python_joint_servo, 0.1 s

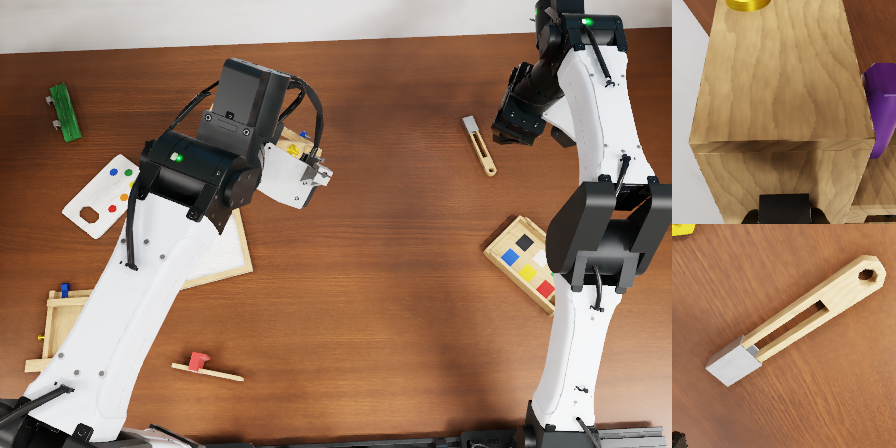R joints -4 139 135 -78 -8 111, 502 -267 112, 15 13 -98, -90 43 -8, 65. L joints -25 91 95 -58 -20 98, 388 132 278, 63 8 -78, -70 48 -52, 14. Camera 27 32 896, 37 -2 -93, -5 -100 0
right.servo_j([-0.071, 2.429, 2.361, -1.360, -0.140, 1.936])
right.gripper.move(0.065)
left.servo_j([-0.433, 1.595, 1.652, -1.021, -0.350, 1.717])
left.gripper.move(0.014)

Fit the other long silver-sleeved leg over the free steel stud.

right.servo_j([-0.071, 2.485, 2.369, -1.356, -0.162, 1.993])
left.gripper.move(0.000)
